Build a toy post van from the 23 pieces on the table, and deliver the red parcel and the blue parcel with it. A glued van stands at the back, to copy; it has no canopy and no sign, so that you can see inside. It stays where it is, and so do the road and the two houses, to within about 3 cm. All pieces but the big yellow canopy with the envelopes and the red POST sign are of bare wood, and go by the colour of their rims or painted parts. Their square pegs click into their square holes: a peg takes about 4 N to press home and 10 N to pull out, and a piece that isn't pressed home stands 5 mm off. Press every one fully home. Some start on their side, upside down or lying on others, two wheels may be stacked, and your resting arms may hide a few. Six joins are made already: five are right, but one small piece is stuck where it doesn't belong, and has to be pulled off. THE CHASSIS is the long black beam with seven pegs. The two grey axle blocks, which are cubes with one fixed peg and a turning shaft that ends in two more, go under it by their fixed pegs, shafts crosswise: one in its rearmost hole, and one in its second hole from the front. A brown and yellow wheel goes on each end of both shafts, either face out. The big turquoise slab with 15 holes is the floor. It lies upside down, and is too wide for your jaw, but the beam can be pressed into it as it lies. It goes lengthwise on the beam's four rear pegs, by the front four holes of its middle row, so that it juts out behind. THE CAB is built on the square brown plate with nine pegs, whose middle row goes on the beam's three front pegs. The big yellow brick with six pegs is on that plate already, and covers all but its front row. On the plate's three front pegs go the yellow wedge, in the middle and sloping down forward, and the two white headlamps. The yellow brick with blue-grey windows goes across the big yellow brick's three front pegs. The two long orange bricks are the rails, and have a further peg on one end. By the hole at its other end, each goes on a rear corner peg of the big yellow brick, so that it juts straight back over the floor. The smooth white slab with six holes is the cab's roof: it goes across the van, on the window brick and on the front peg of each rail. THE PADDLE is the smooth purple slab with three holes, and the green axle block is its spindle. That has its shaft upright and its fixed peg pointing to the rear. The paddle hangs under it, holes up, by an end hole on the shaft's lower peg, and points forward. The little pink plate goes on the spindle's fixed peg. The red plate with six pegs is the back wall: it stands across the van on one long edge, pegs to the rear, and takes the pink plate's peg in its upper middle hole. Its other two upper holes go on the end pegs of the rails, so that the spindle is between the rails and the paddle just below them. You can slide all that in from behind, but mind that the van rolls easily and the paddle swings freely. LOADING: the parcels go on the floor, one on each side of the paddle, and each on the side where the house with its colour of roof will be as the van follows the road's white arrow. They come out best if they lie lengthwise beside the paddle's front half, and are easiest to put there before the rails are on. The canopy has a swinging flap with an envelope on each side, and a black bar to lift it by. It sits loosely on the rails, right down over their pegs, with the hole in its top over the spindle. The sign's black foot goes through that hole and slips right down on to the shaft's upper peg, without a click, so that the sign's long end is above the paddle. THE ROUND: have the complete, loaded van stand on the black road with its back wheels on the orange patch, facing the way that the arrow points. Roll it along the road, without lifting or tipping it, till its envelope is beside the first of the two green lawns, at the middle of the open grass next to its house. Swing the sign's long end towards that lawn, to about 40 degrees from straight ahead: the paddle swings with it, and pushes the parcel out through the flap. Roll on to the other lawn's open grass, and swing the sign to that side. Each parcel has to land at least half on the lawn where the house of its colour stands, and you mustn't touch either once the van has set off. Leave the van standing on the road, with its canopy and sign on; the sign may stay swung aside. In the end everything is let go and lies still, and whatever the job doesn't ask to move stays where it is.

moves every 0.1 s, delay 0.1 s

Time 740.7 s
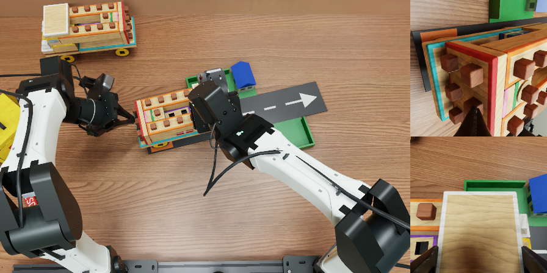C570 R506685340484571568597498525063 L461690330566573517572432516000

L499503499
L500503499
L500502499
L500502499
L499502499
L499502499
L499502499
L500503499
L500503499
L500502499
R501500501 L496503498
R502500502 L492504498499499501500
R502500501500501500532 L494504498
